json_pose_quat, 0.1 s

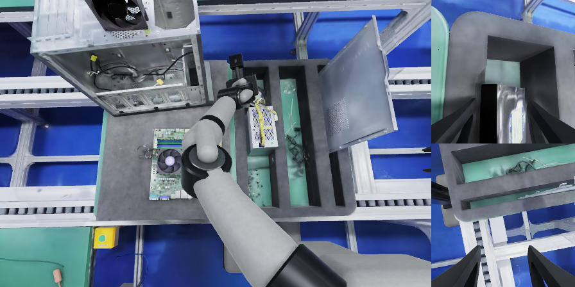R 290 -223 252, 7 41 -91, 98 -17 0, 46. L 619 163 18, 60 -30 -74, 0 -93 37, 49. Base. Camera 211 272 770, 23 1 -97, -1 -100 -1
{"right": {"position": [0.290, -0.223, 0.252], "rotation": [0.138, -0.749, -0.627, -0.164], "gripper": 0.046}, "left": {"position": [0.619, 0.163, 0.018], "rotation": [0.180, 0.931, 0.061, 0.311], "gripper": 0.049}, "base": [0.000, 0.000, 0.000]}

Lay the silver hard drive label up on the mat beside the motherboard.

{"right": {"position": [0.290, -0.222, 0.252]}, "left": {"position": [0.621, 0.160, 0.019], "rotation": [0.181, 0.931, 0.061, 0.312], "gripper": 0.050}}
